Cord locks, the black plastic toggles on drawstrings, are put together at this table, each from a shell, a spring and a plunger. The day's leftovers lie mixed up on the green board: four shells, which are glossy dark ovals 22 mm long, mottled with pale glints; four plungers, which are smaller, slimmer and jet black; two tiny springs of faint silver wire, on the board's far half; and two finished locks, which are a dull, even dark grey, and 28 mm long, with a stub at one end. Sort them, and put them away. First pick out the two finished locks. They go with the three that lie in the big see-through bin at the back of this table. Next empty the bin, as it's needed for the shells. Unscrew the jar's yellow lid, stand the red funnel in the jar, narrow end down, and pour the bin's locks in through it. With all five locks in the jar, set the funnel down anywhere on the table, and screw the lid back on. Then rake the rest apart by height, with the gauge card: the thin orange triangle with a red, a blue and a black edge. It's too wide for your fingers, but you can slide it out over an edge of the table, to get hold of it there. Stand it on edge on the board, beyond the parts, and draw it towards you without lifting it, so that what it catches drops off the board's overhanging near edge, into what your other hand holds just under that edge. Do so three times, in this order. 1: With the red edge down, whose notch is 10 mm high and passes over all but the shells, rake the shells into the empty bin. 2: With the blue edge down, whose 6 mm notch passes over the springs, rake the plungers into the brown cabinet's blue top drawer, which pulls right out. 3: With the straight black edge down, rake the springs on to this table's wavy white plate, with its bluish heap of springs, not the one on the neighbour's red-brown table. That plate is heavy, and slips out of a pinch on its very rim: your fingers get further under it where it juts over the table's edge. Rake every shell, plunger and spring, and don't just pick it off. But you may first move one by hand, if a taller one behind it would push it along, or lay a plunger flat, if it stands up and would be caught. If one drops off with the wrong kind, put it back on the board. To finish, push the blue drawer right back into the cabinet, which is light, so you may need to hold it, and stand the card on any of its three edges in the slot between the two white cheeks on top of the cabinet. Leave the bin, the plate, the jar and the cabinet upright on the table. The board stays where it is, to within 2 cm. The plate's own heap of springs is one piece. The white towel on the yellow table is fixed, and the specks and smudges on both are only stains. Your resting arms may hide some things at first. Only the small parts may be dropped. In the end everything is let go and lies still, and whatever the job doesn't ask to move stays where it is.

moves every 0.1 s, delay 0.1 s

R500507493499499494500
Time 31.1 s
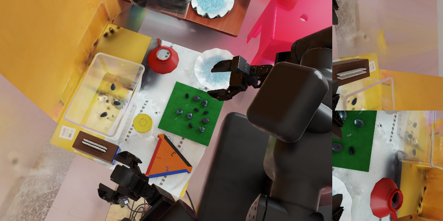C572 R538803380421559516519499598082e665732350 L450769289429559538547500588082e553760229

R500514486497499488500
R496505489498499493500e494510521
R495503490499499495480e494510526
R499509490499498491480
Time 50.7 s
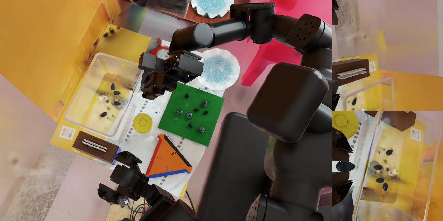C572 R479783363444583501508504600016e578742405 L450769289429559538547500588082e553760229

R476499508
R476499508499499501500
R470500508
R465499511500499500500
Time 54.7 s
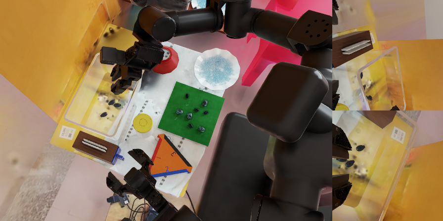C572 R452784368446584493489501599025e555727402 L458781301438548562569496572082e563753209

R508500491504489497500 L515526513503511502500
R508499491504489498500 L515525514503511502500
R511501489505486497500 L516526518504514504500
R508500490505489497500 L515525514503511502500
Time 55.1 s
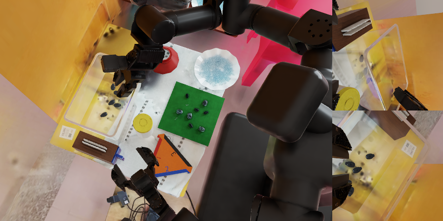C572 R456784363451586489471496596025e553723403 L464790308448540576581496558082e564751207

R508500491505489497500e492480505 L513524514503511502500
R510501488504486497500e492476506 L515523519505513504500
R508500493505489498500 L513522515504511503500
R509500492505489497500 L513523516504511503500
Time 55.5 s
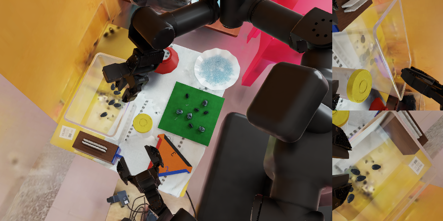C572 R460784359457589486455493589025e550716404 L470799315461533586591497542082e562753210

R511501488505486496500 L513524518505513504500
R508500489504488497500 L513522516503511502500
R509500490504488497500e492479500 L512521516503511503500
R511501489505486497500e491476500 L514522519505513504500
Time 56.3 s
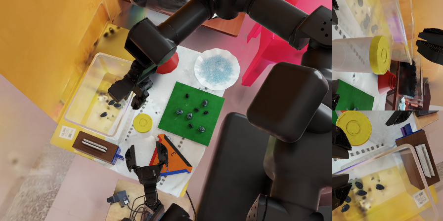C572 R468785350471594484426489567025e544703402 L480814326484521596599502516082e553759225

R514501486506482496500
R514502486507482496500
R512503485507482496500e488478486
R511506486507482496513
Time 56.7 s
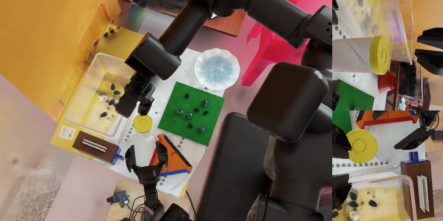C572 R473785343481597485411489544025e540695398 L480814326484521596599502516082e553759225

R509507488507482496513
R508510488506482495524
R506512488506482495518
R505513491507484496527
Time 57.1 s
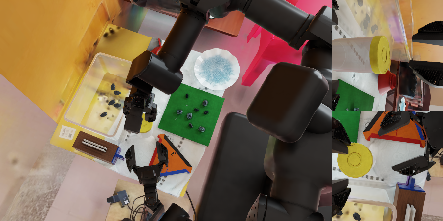C572 R477788336491599489402493518043e535689391 L480814326485521596599502515082e553759225

R504511492506487497520
R503508494504490498513e495505489
R501505498502495499506e499507497
R504505495501496498517
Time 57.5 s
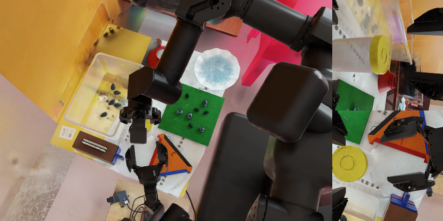C572 R478792333495600495400496500066e532689385 L480814326485521596599502515082e553759225

R502504494502494498515
R502505495503493498512
R501505497503494499506
R501505497502494499500e499508496
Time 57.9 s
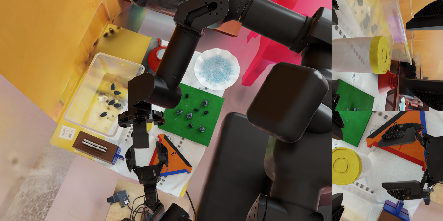C572 R480794331498600497400498492081e531690382 L480814326485521596599502515082e553759225

R502504497502495499500e500510498
R503503497
hold
hold
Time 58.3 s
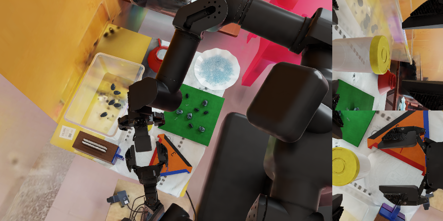C572 R480795330499600499401499487082e531692381 L480814326485521596599502515082e553759226

hold
L499503515
L498506530
L497504531
L496505529
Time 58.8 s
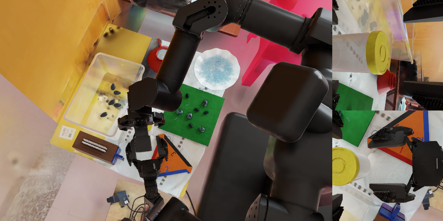C572 R480795330499600499401499487082e531692381 L480815334485521597599502515082e551760231

L495506528
L498503522
L496502516
L496504514e488498510
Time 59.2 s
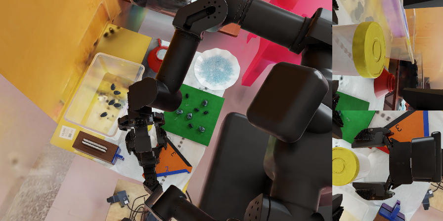C572 R480795330499600499401499487082e531692381 L479817344485521597599502515082e548761239

L497501510e489497505
L499500503500501500460
L498501498500500500460
L499501499500500500460
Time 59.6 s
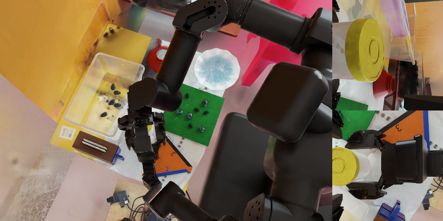C572 R480795330499600499401499487082e531692381 L478818347485521597599502515075e545761241

L499501499500500500460
L499501499499500500460
L500501499499499500460
L501500494
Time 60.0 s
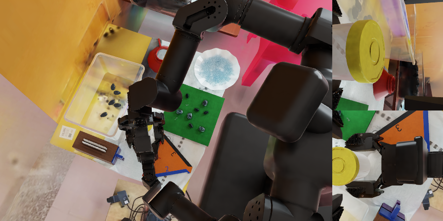C572 R480795330499600499401499487082e531692381 L478818347485521597599502515071e545761241

L502500490
L500500489
L499500492
L499500493
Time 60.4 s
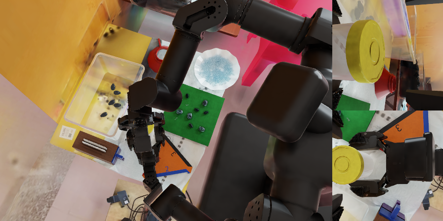C572 R480795330499600499401499487082e531692381 L479818344485522596599502515071e546761238

L500500492
L500500491e497497491
L500500490e496497491
L500501493
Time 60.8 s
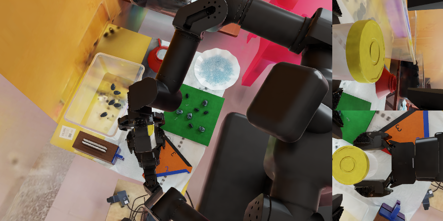C572 R480795330499600499401499487082e531692381 L479818341485522596599502515071e546760236

L500500497
hold
hold
hold
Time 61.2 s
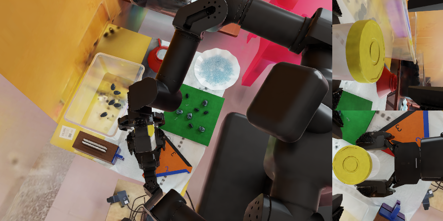C572 R480795330499600499401499487082e531692381 L479818340485522596599502515071e546760235

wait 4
R501509500
R501517500
R502515501
R501512502
R500511501e502515502
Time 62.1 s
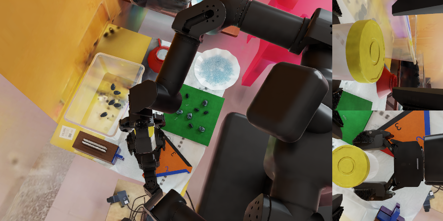C572 R480800330500600499401499487082e531695380 L479818340485522596599502515071e546760234

R501512500e503517502
R503507499
R500505500
R499506501
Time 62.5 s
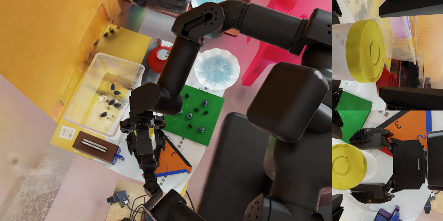C572 R480803330500600499401499487082e531699380 L479818340485522596599502515071e546760234

R500508501
R500508500
R501506501e503512502
R501504500500499500460e503510503
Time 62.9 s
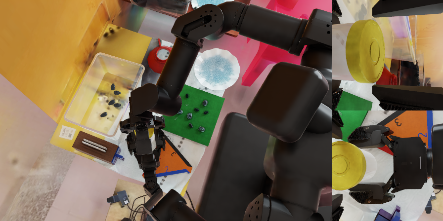C572 R480806330499600500401499487082e532701380 L479818340485522596599502515071e546760234

R502502499499500499460
R500500500500500499460
R500500500500500500460
R500500500500500500460
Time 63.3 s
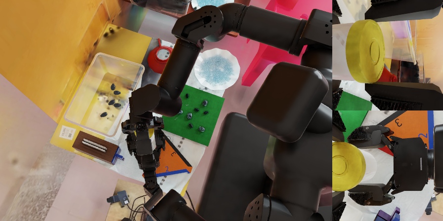C572 R480806330500600499401500486073e532703380 L479818340485522596599502515071e546760234

R500500500500500500460
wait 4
R500500501500492500490
R500500501500484500490
R501500501500480500490
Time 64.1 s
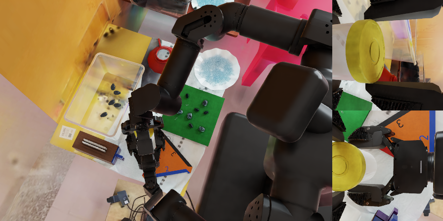C572 R480806330500600499402500479073e532703381 L478818340484522596599502516071e546760234

R501500501500480500490
R501500501500480500490e504503508
R500500501500481500490e504505508
R500501500500482500490
